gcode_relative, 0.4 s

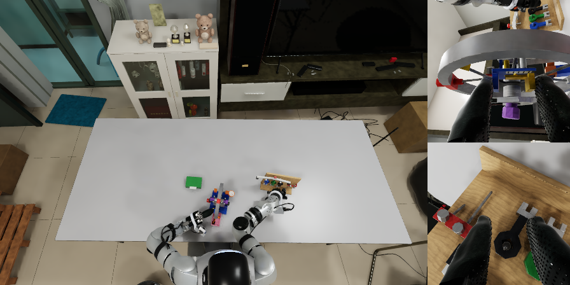R 362 -315 70, 55 -52 -65, 17 84 -52, 29. L 254 41 108, 37 -91 19, 29 -8 -95, 33. Camera 28 42 1169, 49 -1 -87, -1 -100 0

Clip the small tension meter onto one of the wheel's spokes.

T1 G91 G1 X0.0 Y0.0 Z0.0 A0.0 B0.0 C0.0 S29.9
T2 G91 G1 X-0.6 Y-2.9 Z-0.3 A0.0 B0.0 C0.0 S0.0
